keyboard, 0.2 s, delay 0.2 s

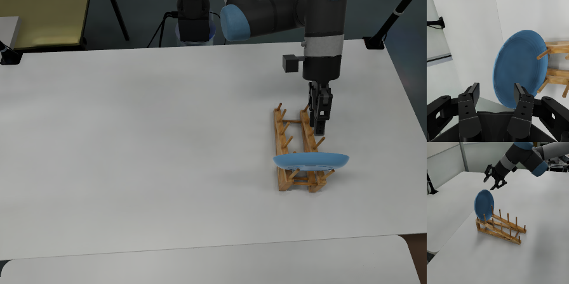R 244 548 301, 8 74 -66, 16 65 75, 49. Camera 864, 1 91 42, 100 -1 0

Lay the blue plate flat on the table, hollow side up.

> d2 f16 s16 x21
